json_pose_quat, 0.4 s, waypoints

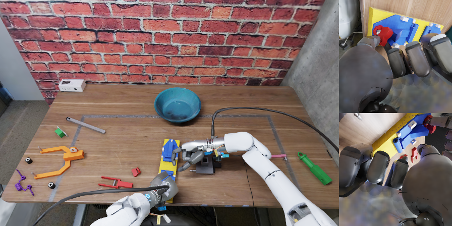R 445 -17 90, -62 60 -51, -79 -51 34, 28, tips -19 -137 247, -17 -173 247, -3 -137 150, 18 -140 143, 34 -151 127. L 339 26 51, 20 14 -97, 85 -51 10, 9, tips -40 157 233, -41 173 233, -19 146 142, 0 150 131, 19 159 122. Camera 41 8 890, 66 1 -75, 2 -100 0
{"right": {"position": [0.445, -0.017, 0.090], "rotation": [0.090, -0.720, 0.484, 0.488], "gripper": 0.028, "thumb": [-0.019, -0.137, 0.247], "index": [-0.017, -0.173, 0.247], "middle": [-0.003, -0.137, 0.150], "ring": [0.018, -0.140, 0.143], "little": [0.034, -0.151, 0.127]}, "left": {"position": [0.339, 0.026, 0.051], "rotation": [0.012, -0.861, -0.494, -0.121], "gripper": 0.009, "thumb": [-0.040, 0.157, 0.233], "index": [-0.041, 0.173, 0.233], "middle": [-0.019, 0.146, 0.142], "ring": [0.000, 0.150, 0.131], "little": [0.019, 0.159, 0.122]}}

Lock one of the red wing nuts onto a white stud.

{"right": {"gripper": 0.030}, "left": {"position": [0.338, 0.041, 0.049], "rotation": [-0.012, -0.954, -0.267, -0.134], "gripper": 0.000}}
